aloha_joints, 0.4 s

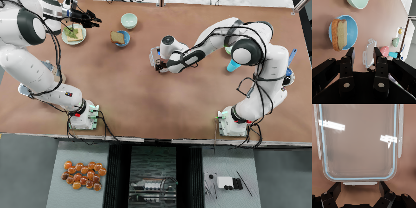R joints 35 33 20 -117 -19 146 54, 334 -36 13, 0 0 -100, 25 -97 0, 83. L joints -12 7 21 -129 -69 117 37, 556 431 233, 22 -78 -58, 16 -56 81, 39. Camera -260 12 1116, 28 0 -96, 4 -100 1
[-0.208, 0.118, 0.360, -2.259, -1.201, 2.047, 0.642, 0.44, 0.610, 0.575, 0.345, -2.034, -0.333, 2.554, 0.936, 0.94]

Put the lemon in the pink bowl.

[-0.208, 0.122, 0.359, -2.256, -1.203, 2.047, 0.644, 0.43, 0.603, 0.554, 0.355, -2.040, -0.322, 2.539, 0.929, 0.94]
